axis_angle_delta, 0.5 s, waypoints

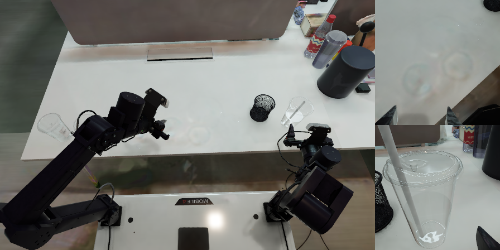R 291 -444 117, 98 -12 -17, -13 -99 -4, 87. L 264 102 269, 59 -41 -70, -64 -77 -8, 44. Camera -101 2 866, 49 1 -87, -2 -100 -2

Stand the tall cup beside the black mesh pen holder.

right position: -0.6 0.6 -0.3; rotation: 0.54 0.78 0.32 2.7; gripper: 8.8
left position: 0.0 0.0 0.0; gripper: 4.4
